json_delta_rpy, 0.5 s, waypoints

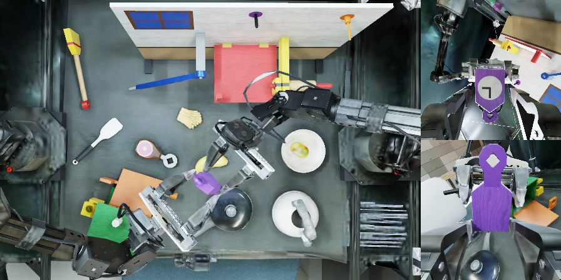R -74 -22 214, -73 65 -21, 67 64 -36, 46. L -79 1 238, 69 -73 1, 67 63 -39, 63. Camera 1 2 868, 2 -2 -100, 1 -100 2

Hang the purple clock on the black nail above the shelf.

{"right": {"position": {"x": 0.1, "y": 0.1, "z": -0.2}, "grip": 0.00}, "left": {"position": {"x": 0.1, "y": -1.1, "z": 0.4}, "rotation": {"roll": -0.1, "pitch": 0.1, "yaw": 0.5}, "grip": 0.36}}
